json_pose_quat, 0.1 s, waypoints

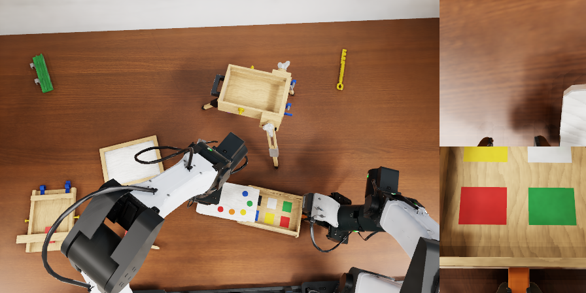R 179 -190 19, 17 63 -76, 96 -27 0, 9. L 255 86 21, 10 24 -97, -22 -94 -26, 21. Camera 27 32 896, 37 -2 -93, -5 -100 0
{"right": {"position": [0.179, -0.190, 0.019], "rotation": [0.211, -0.746, -0.568, -0.275], "gripper": 0.009}, "left": {"position": [0.255, 0.086, 0.021], "rotation": [0.126, -0.984, 0.117, -0.035], "gripper": 0.021}}

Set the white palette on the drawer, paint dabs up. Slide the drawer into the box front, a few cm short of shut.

{"right": {"position": [0.179, -0.187, 0.018], "rotation": [0.216, -0.745, -0.570, -0.272], "gripper": 0.000}, "left": {"position": [0.255, 0.090, 0.020], "rotation": [-0.057, -0.990, 0.127, 0.005], "gripper": 0.022}}
